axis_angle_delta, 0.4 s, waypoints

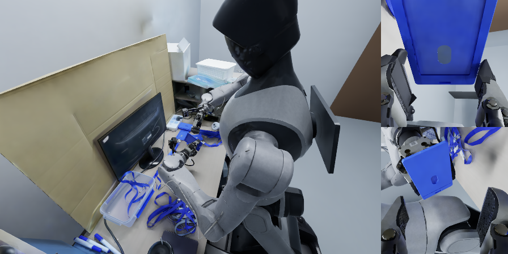R 319 -236 197, 7 94 -32, 9 -33 -94, 76. L 270 -126 176, -25 -95 -19, -32 -11 94, 65. Camera 72 552 856, 26 -75 -61, -94 -33 0

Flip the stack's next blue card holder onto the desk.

right position: 5.6 -9.8 -2.4; rotation: -1.00 0.06 -0.02 25.0; gripper: 7.6
left position: 0.0 -0.7 -3.7; rotation: 0.62 -0.61 -0.50 25.2; gripper: 5.8
